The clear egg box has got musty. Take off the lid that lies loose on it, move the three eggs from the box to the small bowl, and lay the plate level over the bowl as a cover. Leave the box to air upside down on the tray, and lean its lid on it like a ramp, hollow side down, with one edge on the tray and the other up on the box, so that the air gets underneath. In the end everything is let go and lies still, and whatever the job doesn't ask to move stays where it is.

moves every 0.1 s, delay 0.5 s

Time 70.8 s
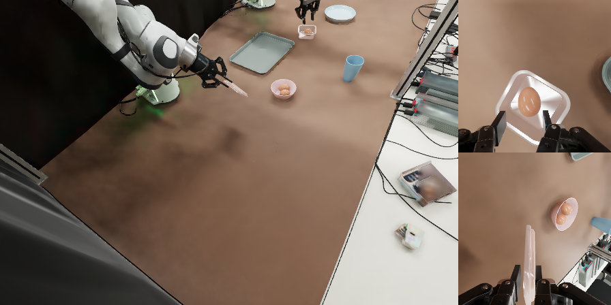C555 R484666451570571505560437549020e365558462 L593695612522598496408519465048e549550691

L505530498
L506532498
L507532497
L507528497
L508525495
L508522494
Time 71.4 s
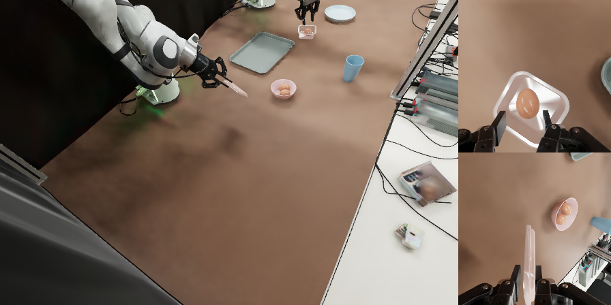C555 R484666451570571505560437549020e365558462 L593697611521598495408518465048e550550689

L508520494
L508520494
L508521494
L508521494
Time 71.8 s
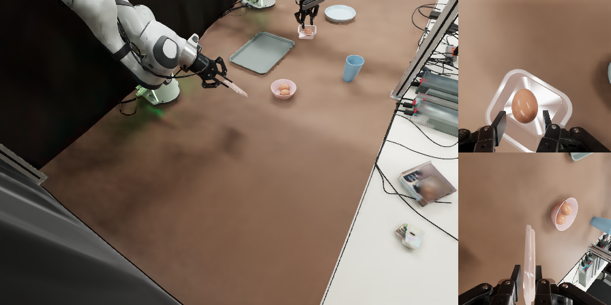C555 R484666451570571505560437549020e365558462 L593703612520598495408517465048e551552685

L508519495
L507516495
L506513495
L506511495
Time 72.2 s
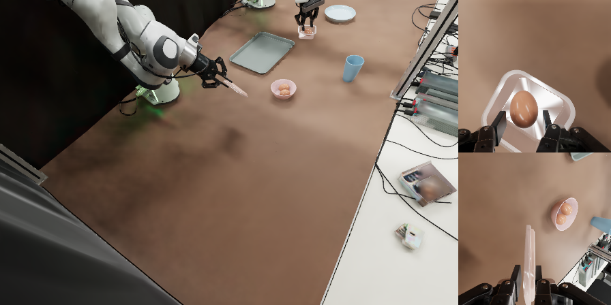C555 R484666451570571505560437549020e365558462 L594706612520598495408517466048e551554682

L505510495
L505511496
L505510496
L504509497
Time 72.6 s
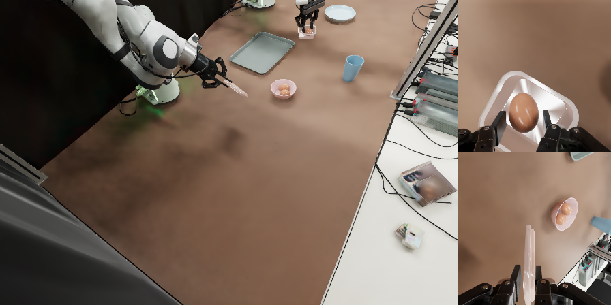C555 R484666451570571505560437549020e365558462 L595708612520598495408518466048e552555680

L503505498
L501502499
hold
L500496501
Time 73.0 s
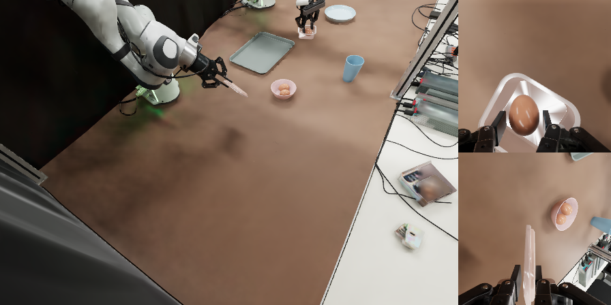C555 R484666451570571505560437549020e365558462 L595709611521598496408518465048e552556678

L499496501
L499496501
L499496501
L499496502
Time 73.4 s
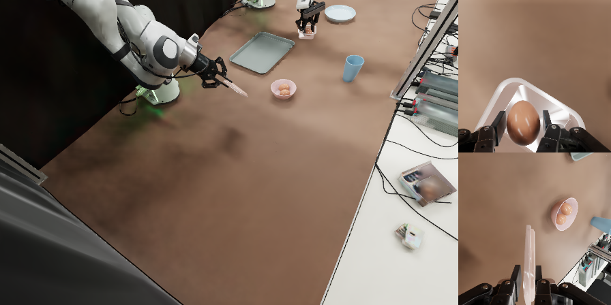C555 R484666451570571505560437549020e365558462 L596711610522598496408519465048e552557675

L499496502
L499496502
L499496502
L498497502
L498498503
L498499504
L498500504
L499501503
L499500502
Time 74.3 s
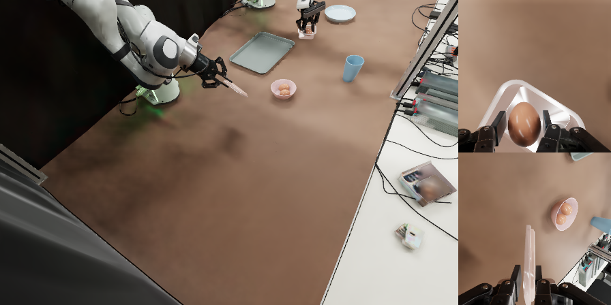C555 R484666451570571505560437549020e365558462 L596710610522597496408519465048e552557676

hold
hold
hold
L500500500501500500460
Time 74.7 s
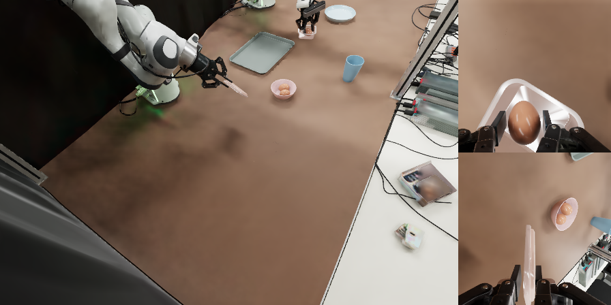C555 R484666451570571505560437549020e365558462 L596710610522597496408519465048e552557676

L500500500501500500460
L500500500501500500460
L500501499500500500460
L500501499500500500460
L500501499500500500460
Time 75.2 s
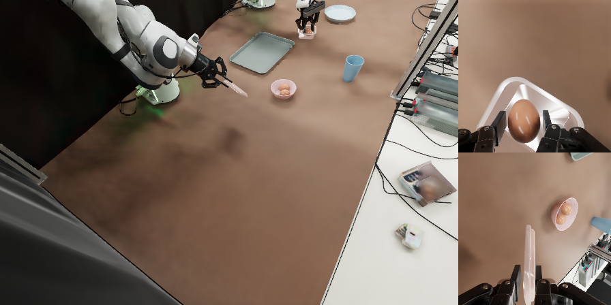C555 R484666451570571505560437549020e365558462 L596710610522597496408519465046e552556676

hold
hold
hold
hold
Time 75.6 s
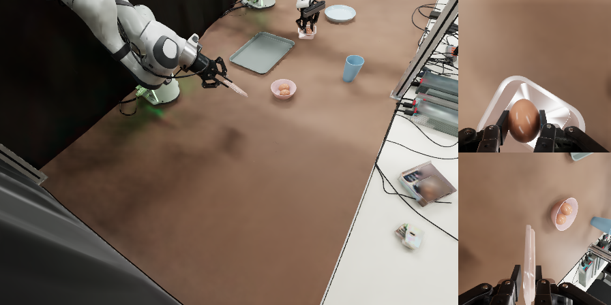C555 R484666451570571505560437549020e365558462 L596710611522598496408519465040e552556677

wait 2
L500487498
L500472497
L500451496
L500434496
L493441484497502501490
L485455474496503502490
L478473465495503503490
L482490473498502503490
L482500468498502503490
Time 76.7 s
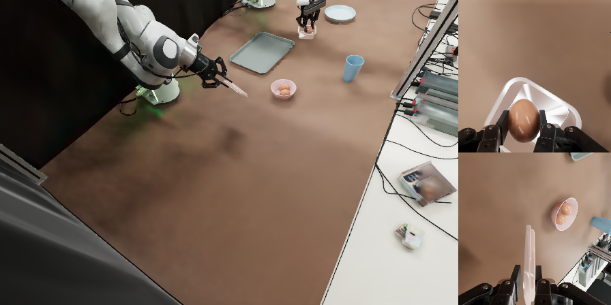C555 R484666451570571505560437549020e365558462 L596702609523597497409521465040e551553682

L482504463498503503490
L480506454497503503490
L483509458497503502490
L481511455497503502490
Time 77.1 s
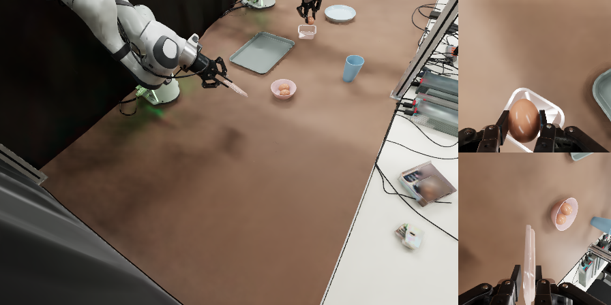C555 R484666451570571505560437549020e365558462 L592689602523597492408519467040e548550691

L480512452497503503490
L478511447495503503490
L481511453496503503490
L481511452496503502490
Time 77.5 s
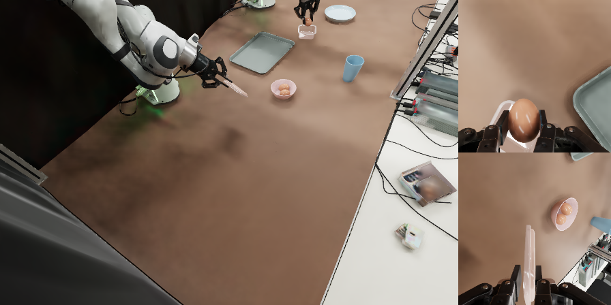C555 R484666451570571505560437549020e365558462 L588687593521597488406517469040e548550689

L480512450495503503490
L478511446495503503490
L481511453495503503490
L480512452495503503490
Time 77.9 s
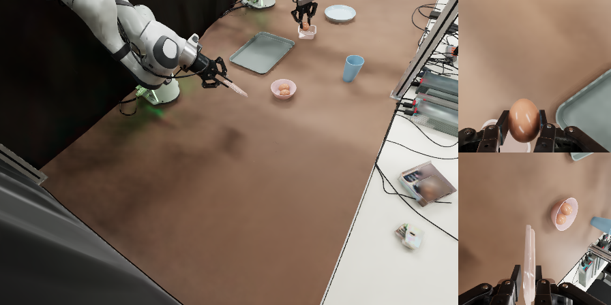C555 R484666451570571505560437549020e365558462 L582687583520597485405515471040e547553683

L479512450495503503490
L477511447495504503490
L480511454496503502490
L479512452495503503490
